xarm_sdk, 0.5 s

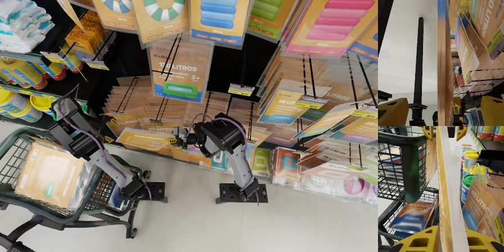R 244 116 884, 4 99 -15, 100 -3 7, 13. L 256 380 927, -4 -59 -81, 99 -13 4, 66. Camera -78 4 1736, 42 2 -91, 2 -100 -1
right.set_servo_cartesian([243.9, 115.9, 883.8, 155.8, -80.4, 112.0])
right.set_gripper_position(113)
left.set_servo_cartesian([256.0, 380.5, 927.2, 177.0, 35.9, 80.6])
left.set_gripper_position(590)

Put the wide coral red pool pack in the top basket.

right.set_servo_cartesian([243.8, 115.8, 883.7, 155.6, -80.4, 112.1])
right.set_gripper_position(0)
left.set_servo_cartesian([251.0, 351.9, 899.5, 174.5, 38.1, 84.5])
left.set_gripper_position(592)
